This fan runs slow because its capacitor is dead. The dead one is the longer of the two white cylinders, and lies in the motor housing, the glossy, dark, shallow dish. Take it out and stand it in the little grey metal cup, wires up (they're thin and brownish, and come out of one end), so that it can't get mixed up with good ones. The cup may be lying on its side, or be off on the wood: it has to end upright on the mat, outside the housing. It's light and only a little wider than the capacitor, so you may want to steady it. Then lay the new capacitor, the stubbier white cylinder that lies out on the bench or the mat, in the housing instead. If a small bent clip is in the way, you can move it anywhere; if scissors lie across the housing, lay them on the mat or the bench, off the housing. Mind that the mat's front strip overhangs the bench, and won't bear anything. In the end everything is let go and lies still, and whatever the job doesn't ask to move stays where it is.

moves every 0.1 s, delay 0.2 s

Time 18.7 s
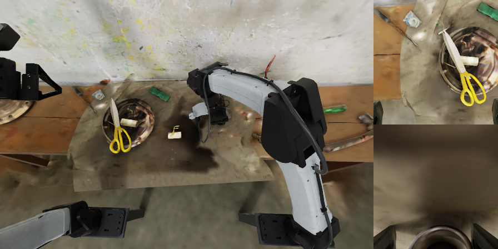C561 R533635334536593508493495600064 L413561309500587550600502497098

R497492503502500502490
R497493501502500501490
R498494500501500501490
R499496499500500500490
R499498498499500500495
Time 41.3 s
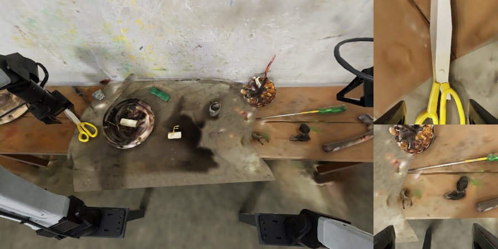C561 R590564303502589546600499498067 L380620327487599509562501579056

hold
L501502500
L500502500
L500502500
L500502500
L500502500
L500502500
L500502500
L500502500
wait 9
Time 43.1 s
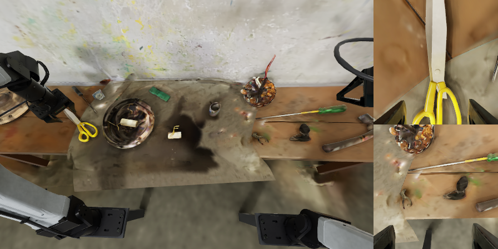C561 R590564303502589546600499498067 L381619328487599510562501578056

hold
L516491492496491496500
L533481484492482493500
L556470484491474489496
L572463484491470488500
L580467486492468487494
L582472487494468487500
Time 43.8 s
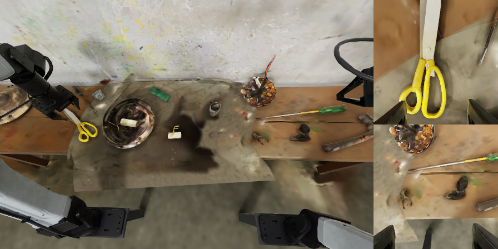C561 R590564303502589546600499498067 L391614328492600504551501586054

L582486490496466487494
L582495495498464486500
L563501494498476490500
L544505489497489494500
L520503490498495497500
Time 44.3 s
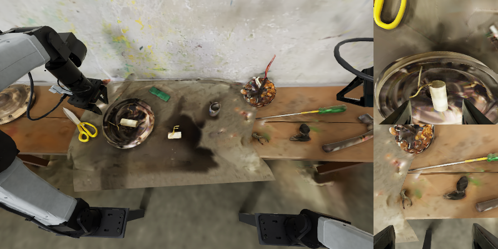C561 R590564303502589546600499498067 L424609328506600499521500598046

L506500492499497499500
L501497494
L500497494
L499497493
L498497493
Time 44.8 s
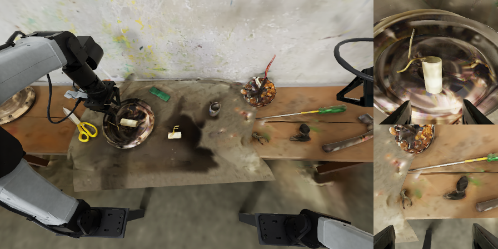C561 R590564303502589546600499498067 L432611327510599497515501599046

L499496494
L499494496
L500495497
L500498497
L500501497
